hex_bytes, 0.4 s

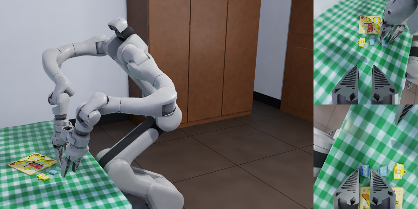R -458 820 1620, 0 100 0, -56 0 -83, 42. L -393 772 1443, -35 91 24, 57 0 82, 53. Base. Camera 839, 0 30 95, 100 0 0

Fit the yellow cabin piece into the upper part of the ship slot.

78781A6307EE8397F29588008008008008008008BF803805800
